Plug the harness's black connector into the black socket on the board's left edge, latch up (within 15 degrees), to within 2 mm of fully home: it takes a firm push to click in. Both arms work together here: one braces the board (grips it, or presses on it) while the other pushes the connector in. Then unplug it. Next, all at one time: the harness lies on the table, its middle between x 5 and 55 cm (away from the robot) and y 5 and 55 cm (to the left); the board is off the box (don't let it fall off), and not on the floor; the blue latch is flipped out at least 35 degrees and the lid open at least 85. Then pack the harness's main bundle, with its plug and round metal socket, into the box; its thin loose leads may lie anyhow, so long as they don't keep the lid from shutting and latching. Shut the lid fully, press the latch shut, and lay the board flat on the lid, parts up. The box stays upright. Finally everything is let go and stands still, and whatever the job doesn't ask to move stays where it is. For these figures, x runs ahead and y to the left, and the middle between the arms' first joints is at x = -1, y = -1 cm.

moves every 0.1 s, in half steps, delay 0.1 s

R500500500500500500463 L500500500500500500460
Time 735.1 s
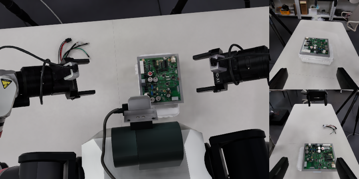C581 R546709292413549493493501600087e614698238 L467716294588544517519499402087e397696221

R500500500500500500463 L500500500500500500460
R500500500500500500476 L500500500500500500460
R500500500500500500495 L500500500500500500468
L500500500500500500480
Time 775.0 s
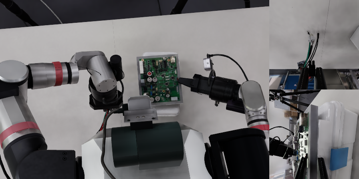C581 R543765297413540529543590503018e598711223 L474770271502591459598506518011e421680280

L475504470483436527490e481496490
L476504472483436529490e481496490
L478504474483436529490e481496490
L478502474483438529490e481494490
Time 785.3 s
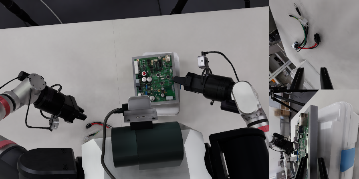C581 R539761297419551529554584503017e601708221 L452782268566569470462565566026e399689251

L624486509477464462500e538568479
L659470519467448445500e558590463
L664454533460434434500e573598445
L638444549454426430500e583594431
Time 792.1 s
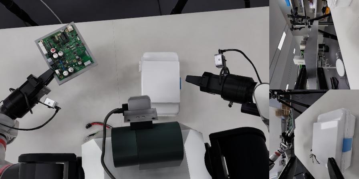C581 R549743294419551529554584502056e610698215 L427750306572500569501600499016e403702224

L470490501
L496500498
L496500498
L496500498
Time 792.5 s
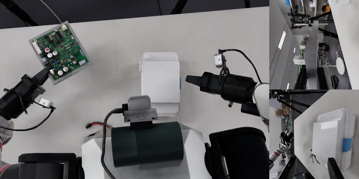C581 R549743294419551529554584503056e610698215 L424748306571500570500600500016e402701224

L496500500
L496500500
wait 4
R500502500e500500500
R502506502504496498500e498502502
R504512504509494495500e497506506
R505516507513490493500e495508508
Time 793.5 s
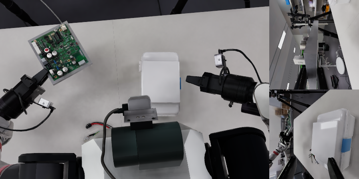C581 R549744294419551528555583506056e610699215 L423748306571500570500600500016e402701223

R507524507517488490500e495510510
R507528509519486488500e493510511
R507532509521482488500e493512515
R509534509525478486500e492514517
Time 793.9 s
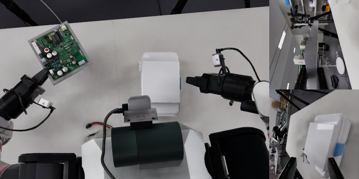C581 R551749296420554527560576525056e608701218 L423748306571500570500600500016e402701223

R509538509525476486500e490516519
R507540509528474484500e490516521
R507540509530472485500e488516521
R507542507530470485500e488516521
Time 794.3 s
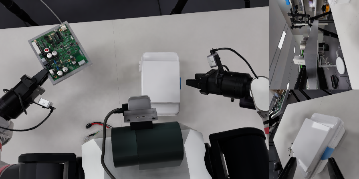C581 R552757297421557523560561551056e606704222 L423748306571500570500600500016e402701223

R505542507530470485500e488516523
R504542504529468487500e488514523
R504542502529466487500e488514525
R502542502527466486500e486514525
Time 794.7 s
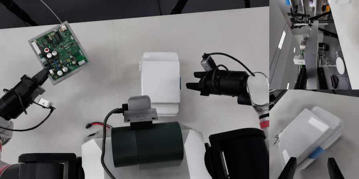C581 R554765298423561518552544574056e604707226 L423748306571500570500600500016e402701223

R500538500527466488500e486514525
R498536500527466490500e486512525
R498534500525468490500e488510523
R498532500523470492500e488510523
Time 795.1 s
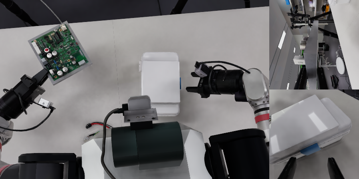C581 R554774298424564511531520593056e601709231 L423748306571500570500600500016e402701223

R498528498521470494500e488510521
R496526496516472495500e488508521
R496522498516476495500e490506517
R496518498514480497500e493504513
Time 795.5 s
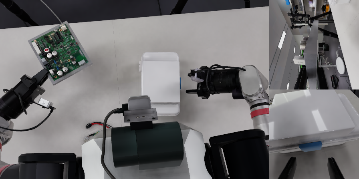C581 R553779297425566505512506599056e599711235 L423748306571500570500600500016e402701223

R496514498510484497500e493504511
R498510498506488499500e493504509
R498508500504494498500e495502506
R500504500e500500502
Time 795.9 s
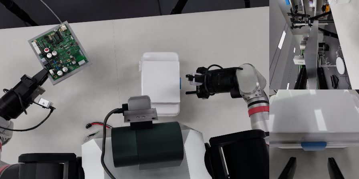C581 R553781296425566502503500600056e598712237 L423748306571500570500600500016e402701223

hold
hold
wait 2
R486518505e491504513
R455548508500496500500e475514530
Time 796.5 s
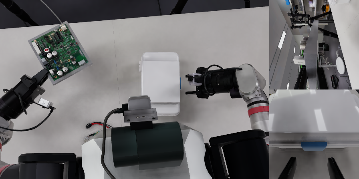C581 R552782297426567503503500600056e597712238 L423748306571500570500600500016e402701223

R443552505e469516533
R468526501e482508518
R494506499
hold
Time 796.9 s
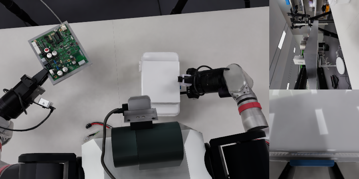C581 R545789297426567501501500600056e594714241 L423748306571500570500600500016e402701223

hold
hold
R500500502500500500460
R500500502500500500460
R500500502500500500460
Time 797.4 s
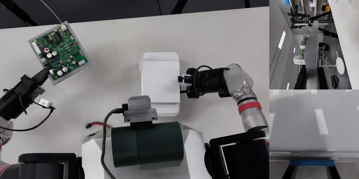C581 R545789297426567501501500600048e594714241 L423748306571500570500600500016e402701223

R500500500500500500460
R500500500500500500460
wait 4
R506500501499500486490
R512498501501500470490
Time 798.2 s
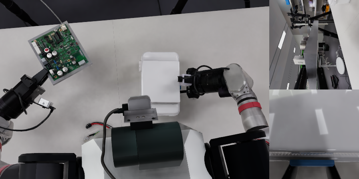C581 R546789298428570501501500600048e595713241 L423748306571500570500600500016e402701223

R516498497501498464490
R514496495501498466490
R508498497500498480490
R508498497500498478490
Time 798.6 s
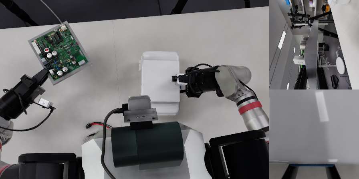C581 R548788297445583501501500600048e598711240 L423748306571500570500600500016e402701223

R514496497499498468490
R514494497499498464490
R514494497499498464490
R512494497499498466490
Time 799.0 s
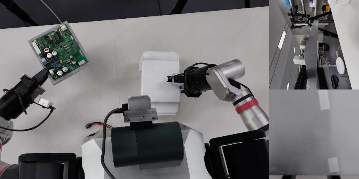C581 R551787297467594500501500600048e599711242 L423748306571500570500600500016e402701223

R512492497499498466490
R512492497499498464490e502490540
R512490499499498464490e502488548
R508494499500498478490
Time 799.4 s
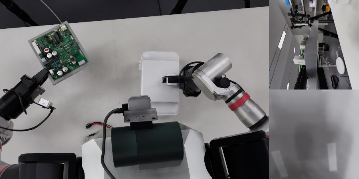C581 R554785297491600500501500600048e598710247 L423748306571500570500600500016e402701223

R502498498501498494490
hold
hold
R502502498500500498509
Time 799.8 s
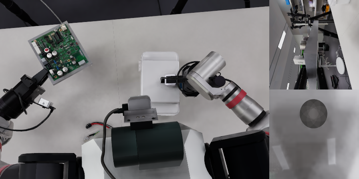C581 R554785297494600500501500600048e598710250 L423748306571500570500600500016e402701223

hold
hold
hold
hold
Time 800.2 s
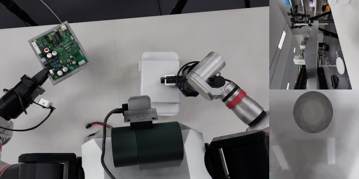C581 R554785297494600500501500600048e598710250 L423748306571500570500600500016e402701223

R492458499500500504500
R486416499499500510500
R471392505502500522500e547458518
R467388505501500530500e554448521
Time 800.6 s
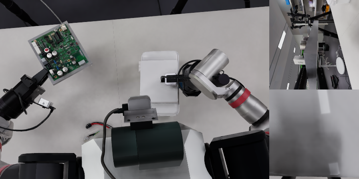C581 R552774296489599499501501600048e601707250 L423748306571500570500600500016e402701223

R451390508503500534500
R441394509503500534500
R427406505503500534500e516474526
R419414505503500532500e511472533
